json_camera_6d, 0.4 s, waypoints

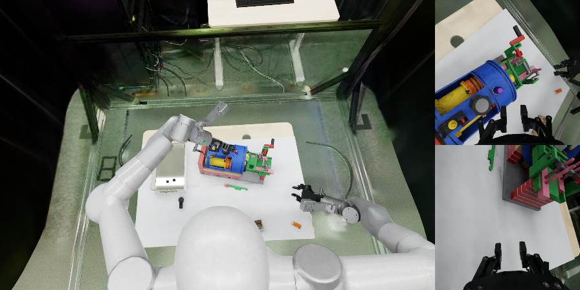R 346 206 1152, -62 -16 77, 7 -99 -16, 26. L 48 10 1056, 64 23 73, 65 34 -68, 21. Camera 1229, -2 -43 -90
{"right": {"position": [0.346, 0.206, 1.152], "rotation": [-0.781, 0.047, -0.623, 0.066, -0.985, -0.156], "gripper": 0.026}, "left": {"position": [0.048, 0.010, 1.056], "rotation": [0.405, -0.912, -0.064, 0.652, 0.337, -0.679], "gripper": 0.021}}

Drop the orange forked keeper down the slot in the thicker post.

{"right": {"position": [0.376, 0.316, 1.142], "rotation": [-0.710, -0.419, -0.566, 0.352, -0.907, 0.230], "gripper": 0.027}, "left": {"position": [-0.003, 0.007, 1.073], "rotation": [0.542, -0.835, -0.096, 0.540, 0.433, -0.722], "gripper": 0.020}}
